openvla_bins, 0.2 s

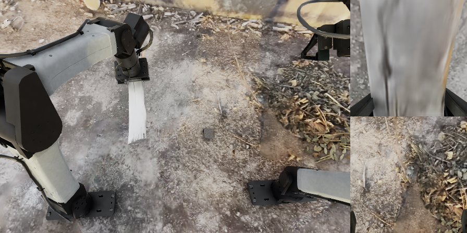R 355 -150 406, -3 -3 100, 100 -5 3, 98. L -141 -132 630, -4 21 98, 99 -13 7, 57. Camera 617, -1 -46 -89

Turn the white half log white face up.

128 128 128 128 128 128 255 128 128 129 127 128 129 43
